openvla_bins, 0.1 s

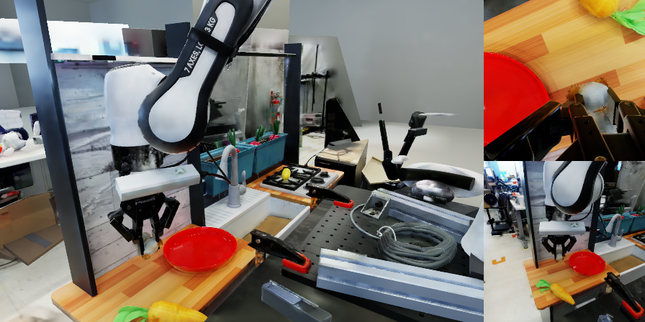R -188 170 605, 1 96 29, -81 18 -55, 26. Camera 440, 0 -96 -29

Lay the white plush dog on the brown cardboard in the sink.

136 126 137 128 128 128 0
